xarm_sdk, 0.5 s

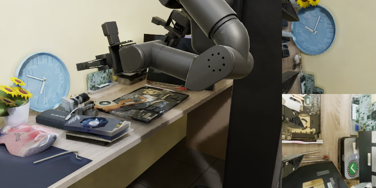R 346 -225 133, 41 5 -91, 6 -100 -2, 62. L 368 228 216, 95 -13 -27, -14 -99 0, 108. Camera -475 995 499, 58 -75 -33, -79 -61 0
right.set_servo_cartesian([345.8, -225.3, 133.0, -178.7, -24.6, 3.1])
right.set_gripper_position(484)
left.set_servo_cartesian([368.3, 227.6, 216.5, 179.8, -74.1, -7.6])
left.set_gripper_position(850)

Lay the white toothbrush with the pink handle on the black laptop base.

right.set_servo_cartesian([336.3, -224.4, 88.2, -179.7, -9.5, 1.8])
right.set_gripper_position(202)
